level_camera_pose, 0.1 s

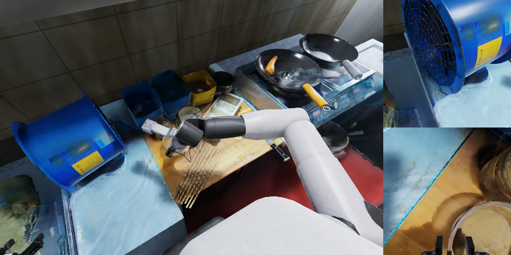R -96 684 378, -32 91 27, 44 -11 89, 28. L -449 562 30, -10 61 79, 99 -3 15, 70. Camera 746, 0 81 59, 100 0 0
R476671344468591527544489589028 L388641257490561579599497515070

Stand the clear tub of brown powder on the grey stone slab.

R476671345468591526543489589017
